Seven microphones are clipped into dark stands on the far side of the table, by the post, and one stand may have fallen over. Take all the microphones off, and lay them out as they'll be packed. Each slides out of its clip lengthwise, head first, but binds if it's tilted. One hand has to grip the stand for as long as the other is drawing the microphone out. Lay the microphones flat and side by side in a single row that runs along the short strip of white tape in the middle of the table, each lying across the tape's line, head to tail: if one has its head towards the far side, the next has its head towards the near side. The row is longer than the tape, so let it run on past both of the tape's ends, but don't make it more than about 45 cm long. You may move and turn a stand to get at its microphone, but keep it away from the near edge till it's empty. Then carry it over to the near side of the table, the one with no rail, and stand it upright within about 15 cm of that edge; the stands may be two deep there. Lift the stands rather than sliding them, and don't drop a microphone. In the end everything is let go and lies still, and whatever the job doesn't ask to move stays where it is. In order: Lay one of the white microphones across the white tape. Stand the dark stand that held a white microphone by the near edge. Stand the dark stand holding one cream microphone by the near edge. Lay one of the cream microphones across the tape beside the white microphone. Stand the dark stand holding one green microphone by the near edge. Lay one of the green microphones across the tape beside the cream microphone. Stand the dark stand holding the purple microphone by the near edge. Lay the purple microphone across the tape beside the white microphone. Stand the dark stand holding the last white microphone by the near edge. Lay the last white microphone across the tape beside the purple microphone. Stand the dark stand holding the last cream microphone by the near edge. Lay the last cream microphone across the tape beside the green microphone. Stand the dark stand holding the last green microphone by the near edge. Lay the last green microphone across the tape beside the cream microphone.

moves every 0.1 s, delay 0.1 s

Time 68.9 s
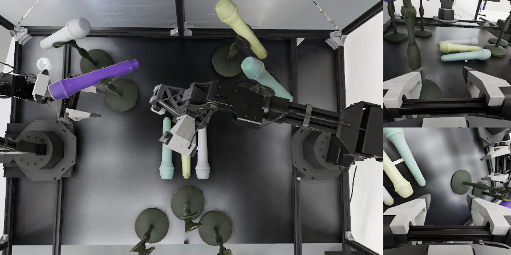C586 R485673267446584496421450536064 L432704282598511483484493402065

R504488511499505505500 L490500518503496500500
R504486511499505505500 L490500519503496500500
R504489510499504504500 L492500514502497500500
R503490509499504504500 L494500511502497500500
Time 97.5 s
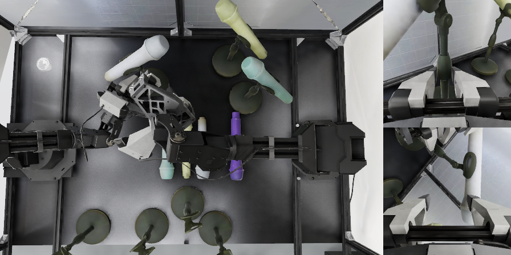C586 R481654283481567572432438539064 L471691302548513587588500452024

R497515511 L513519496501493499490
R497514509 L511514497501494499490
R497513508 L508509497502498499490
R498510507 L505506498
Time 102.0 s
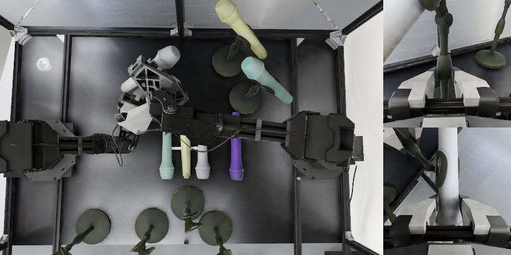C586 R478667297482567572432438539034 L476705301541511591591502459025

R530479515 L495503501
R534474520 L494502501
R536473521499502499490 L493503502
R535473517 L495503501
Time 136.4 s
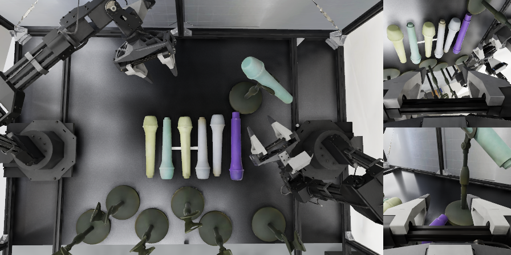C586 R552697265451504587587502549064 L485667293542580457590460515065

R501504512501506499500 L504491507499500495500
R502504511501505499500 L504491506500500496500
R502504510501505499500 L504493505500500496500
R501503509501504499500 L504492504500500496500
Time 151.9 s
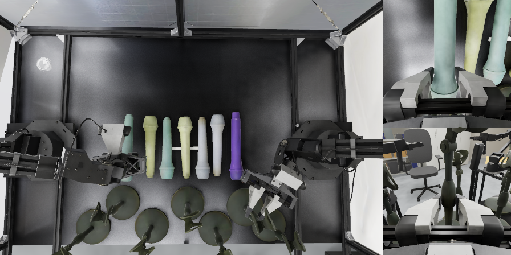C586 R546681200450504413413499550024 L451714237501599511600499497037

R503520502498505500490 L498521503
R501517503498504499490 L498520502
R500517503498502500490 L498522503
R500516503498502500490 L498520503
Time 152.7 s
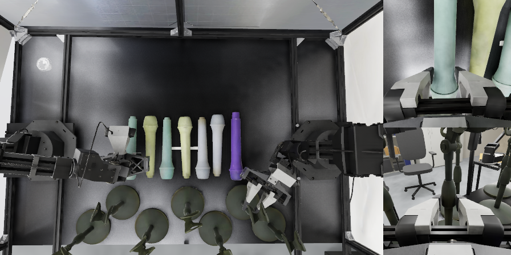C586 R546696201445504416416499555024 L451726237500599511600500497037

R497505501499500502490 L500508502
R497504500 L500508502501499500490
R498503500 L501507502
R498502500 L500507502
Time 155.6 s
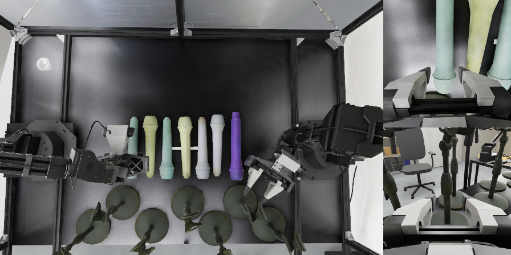C586 R551698211444503417417498556046 L451719237501599512600500498049

R513483516507502509500 L502462496499500499517
R504478513509505513500 L499460493499500498517
R500477508508505514519 L497463491498501497510
R497478507506505513519 L495468491498501497500
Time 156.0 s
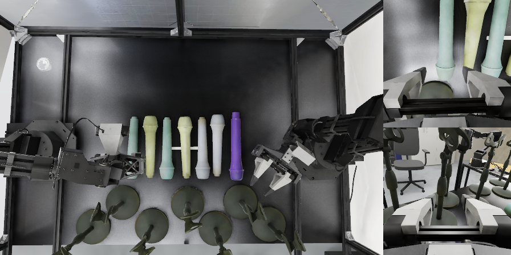C586 R554692218440503420421482558050 L450707237501599511600500498064

R495479507505504512511 L494472491499501497500
R495479507505504512500 L494473492499501497500
R495479507505504511500 L493475493499501497500
R494479506506504511500 L493476493499501497500
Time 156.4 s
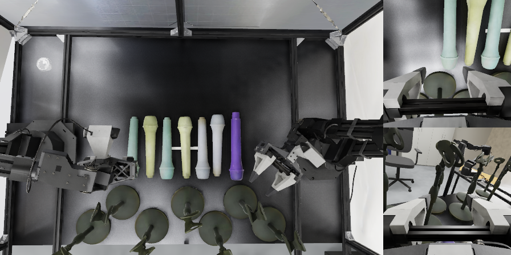C586 R553685219436499423428466560064 L447699234503599510600498497065

R495486505504503507500 L497484495
R497494503501502502500 L501491496
R497498502 L503495497
R497500501 L504495497
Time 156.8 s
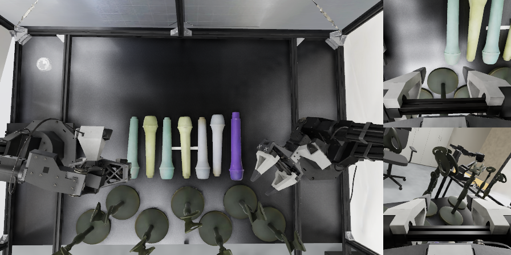C586 R553681220435498424432457560064 L444695233504599510600497496065

R498500501 L504496497
R498500501 L504496498
L504496498
L502498499
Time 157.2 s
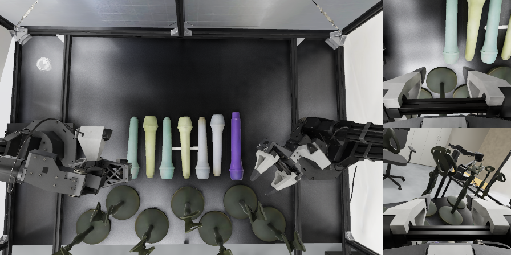C586 R552681221434498425433458561064 L445694233505599509600496496065

hold
hold
hold
hold
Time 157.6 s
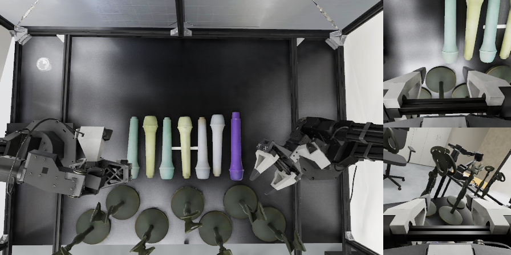C586 R552681221434498425433458561064 L445694233505599509600495496065

hold
hold
hold
hold
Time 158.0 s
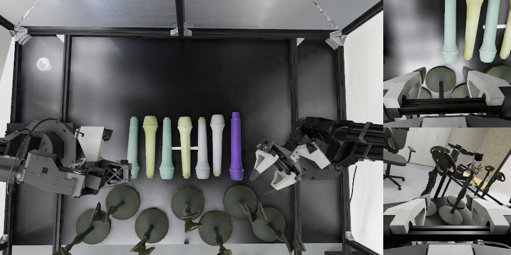C586 R552681221434498425433458561064 L445694233505599509600495496065

hold
hold
hold
hold
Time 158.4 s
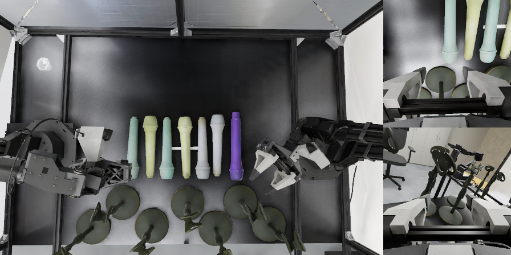C586 R552681221434498425433458561064 L445694233505599509600495496065

hold
hold
hold
hold
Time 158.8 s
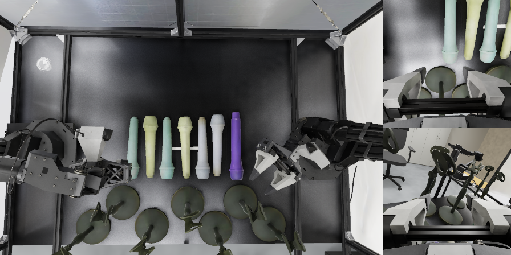C586 R552681221434498425433458561064 L445694233505599509600495496065

done
